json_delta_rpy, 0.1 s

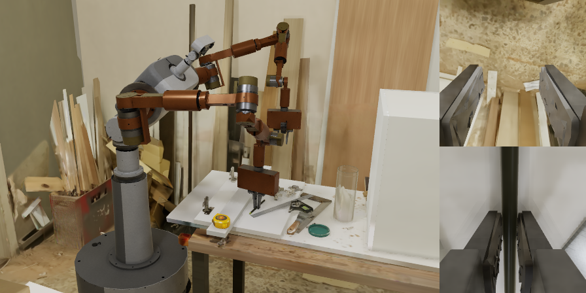R 646 -148 31, -1 0 -100, 98 -22 -1, 7. L 660 313 142, -1 0 -100, -98 -20 1, 29. Base. Camera 994 -1767 877, -28 90 -34, 96 30 0

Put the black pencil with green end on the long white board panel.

{"right": {"position": {"x": -0.6, "y": -1.6, "z": 3.4}, "rotation": {"roll": -0.3, "pitch": 0.0, "yaw": 0.0}, "grip": 0.00}}
